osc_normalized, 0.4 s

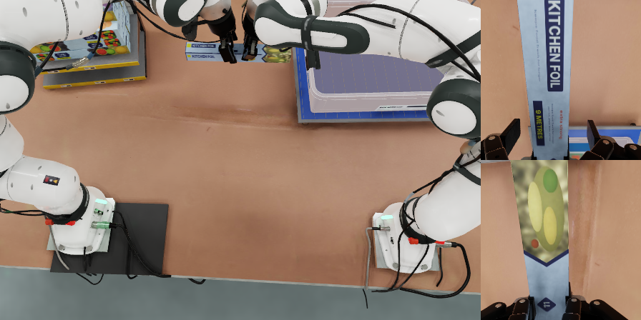R 449 16 280, -1 23 -97, -100 -2 1, 33. L 451 50 284, 0 -25 -97, 100 2 0, 80. Camera -196 -1 1142, 33 1 -94, 5 -100 0

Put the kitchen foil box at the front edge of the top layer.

[0.000, 0.000, 0.000, 0.000, 0.000, 0.000, 1.00, -0.005, 0.001, 0.000, 0.000, 0.000, 0.000, -0.80]
